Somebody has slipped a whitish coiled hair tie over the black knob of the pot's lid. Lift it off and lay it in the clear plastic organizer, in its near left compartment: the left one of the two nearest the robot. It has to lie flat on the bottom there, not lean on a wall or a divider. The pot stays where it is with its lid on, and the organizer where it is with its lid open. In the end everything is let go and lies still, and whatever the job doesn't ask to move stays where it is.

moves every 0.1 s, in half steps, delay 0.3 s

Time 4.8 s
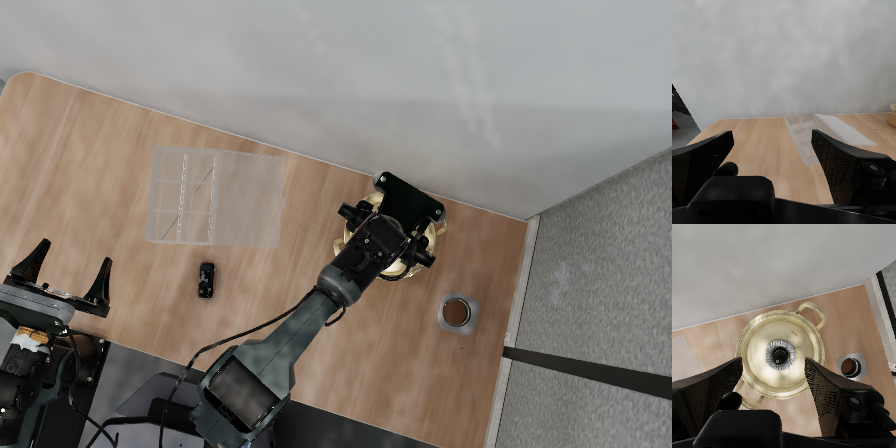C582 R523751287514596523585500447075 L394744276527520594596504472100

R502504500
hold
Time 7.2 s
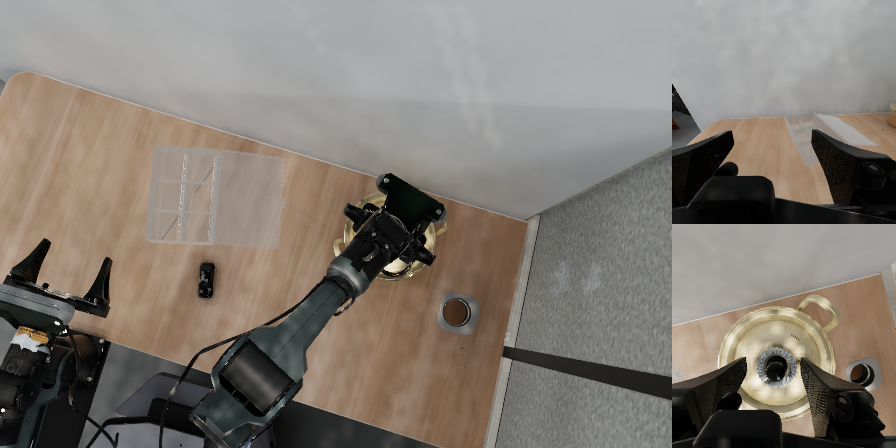C582 R524762288513597520585500447066 L394744276527520594596504472100

R502506498
R502504500
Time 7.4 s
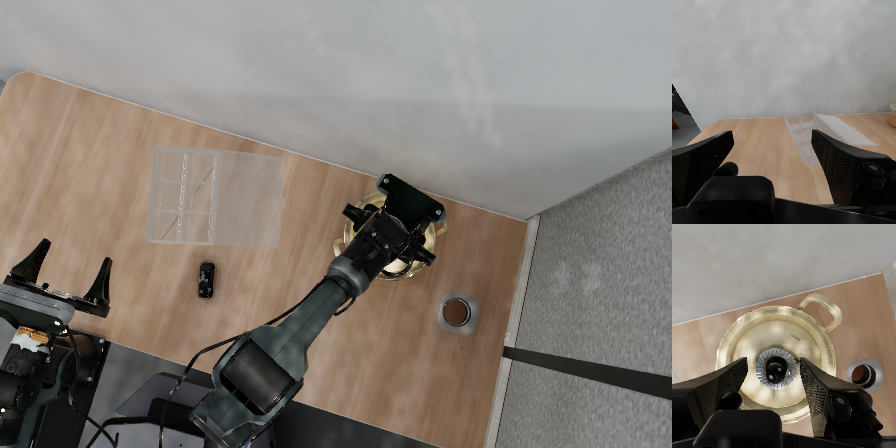C582 R524763288513597520585500447063 L394744276527520594596504472100

R502504500
hold
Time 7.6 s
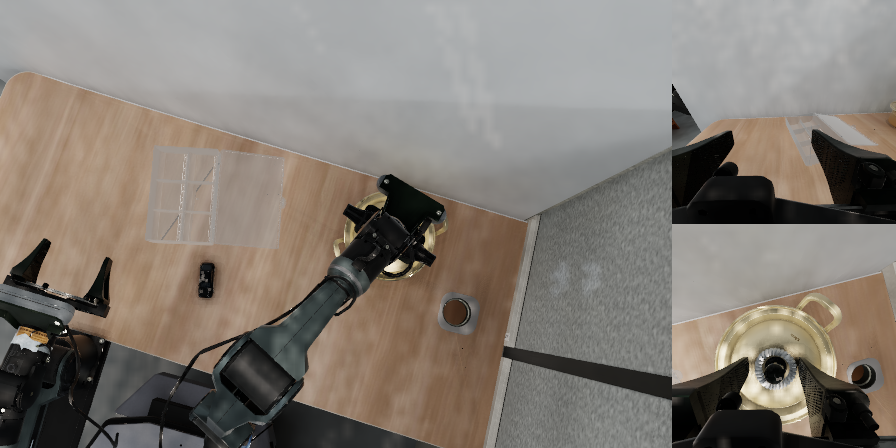C582 R525763287513597520585500447061 L394744276527520594596504472100

hold
R498500500500500500495
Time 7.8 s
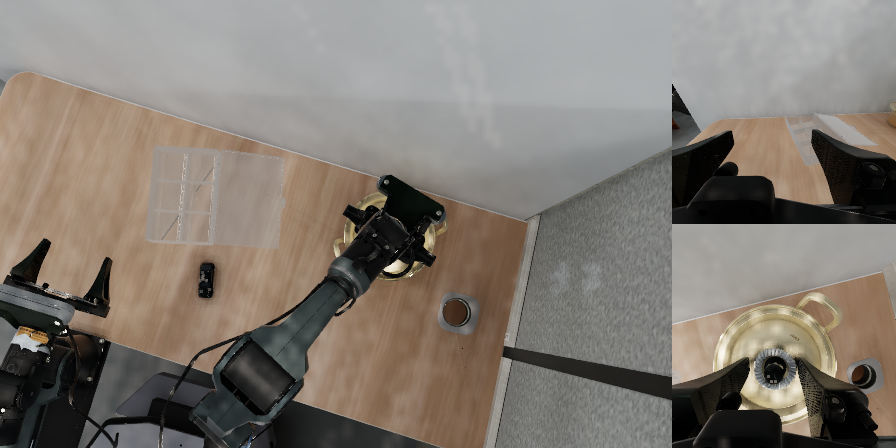C582 R525763287513597520585499447060 L394744276527520594596504472100

R498500502500500500495
R498500502500500500491
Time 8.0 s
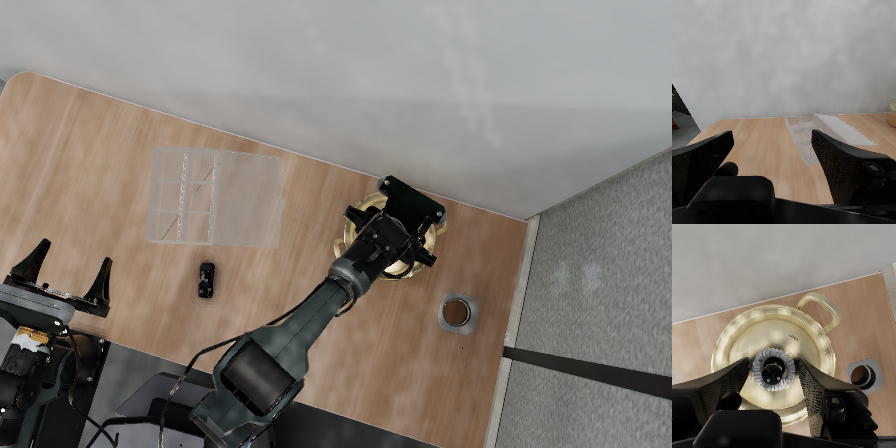C582 R525763287514597520585499447060 L394744276527520594596504472100

R498500502500500500491
R498498502500500500491
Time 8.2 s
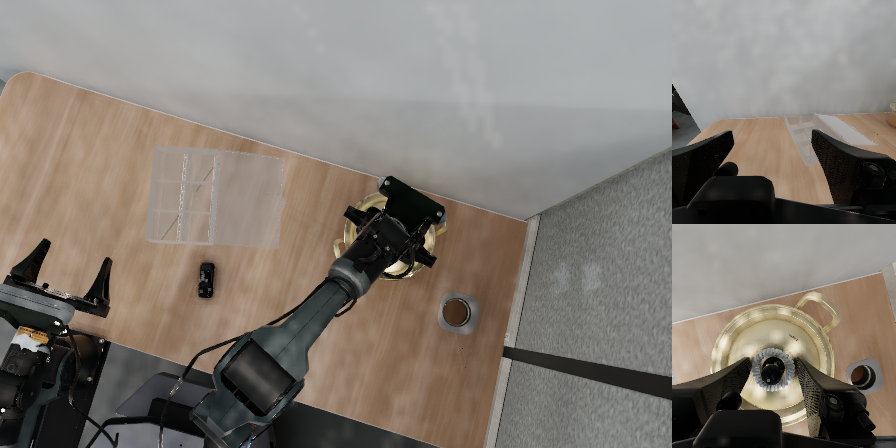C582 R525764287514597520585499447057 L394744276527520594596504472100

R498498502500500500495
R498500500500500500495
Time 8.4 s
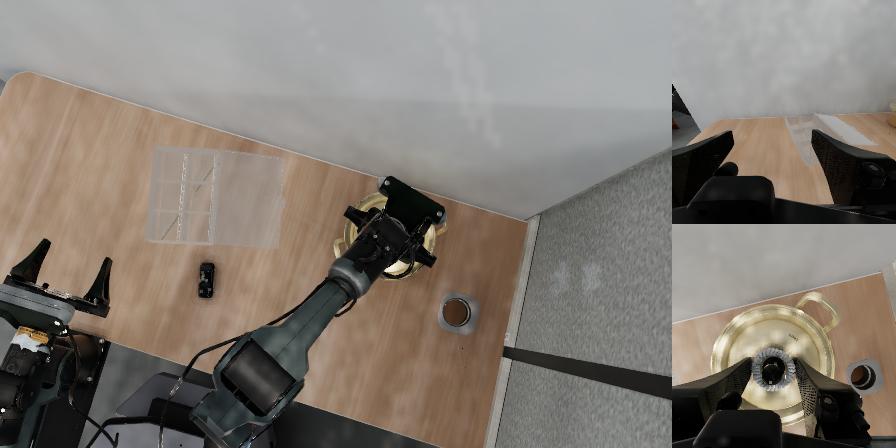C582 R525764287514597520585499447053 L394744276527520594596504472100

R500500500500500500495
R500500500500500500506
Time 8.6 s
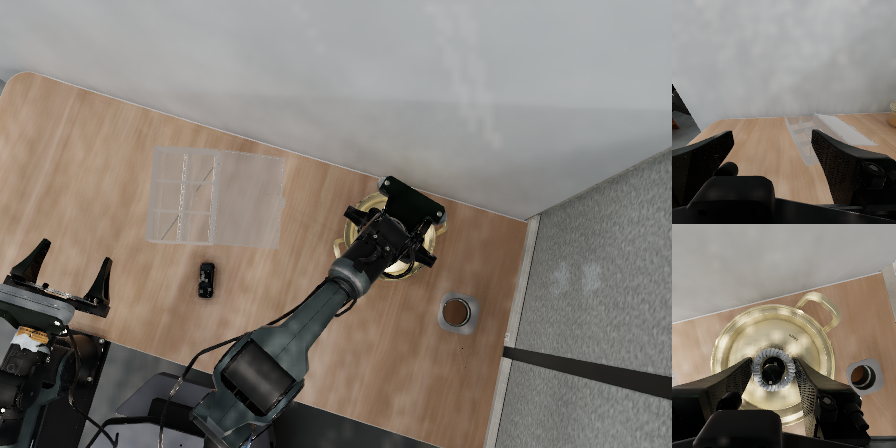C582 R525764287514597520585499447053 L394744276527520594596504472100

hold
hold
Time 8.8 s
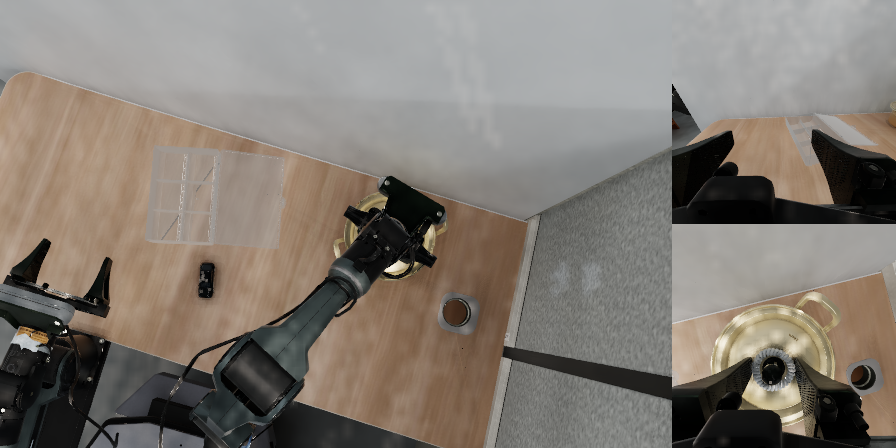C582 R525764287514597520585499447053 L394744276527520594596504472100

R500494500
R500488500
